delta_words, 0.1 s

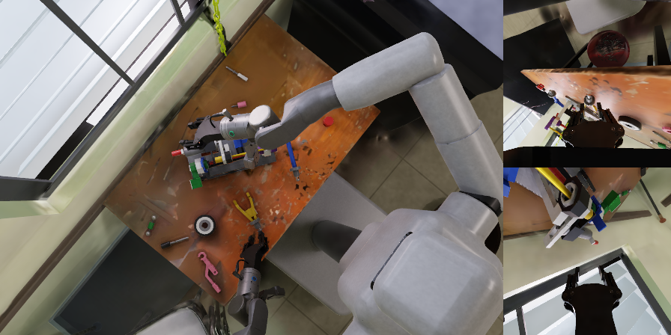R -151 1095 156, -77 64 0, -32 -38 -87, 48. L 27 1281 -125, 12 75 65, -75 50 -43, 31. Camera 1330, 1 100 7, 100 -1 0

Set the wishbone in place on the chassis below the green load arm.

R right 0 close 1 L right 2 down 10 away 11 tipaway 0 open 1
